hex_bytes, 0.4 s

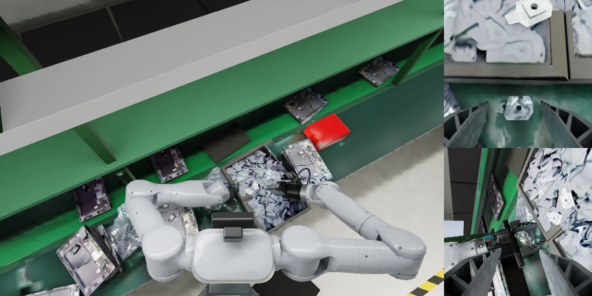R 205 1098 385, -79 54 29, 51 84 -17, 38. L 35 1273 392, 32 93 18, 51 -1 -86, 53. Camera 1292, -1 88 48, 100 1 0

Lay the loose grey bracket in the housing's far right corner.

80080080080080080080B7EC7EE83580880080C56D
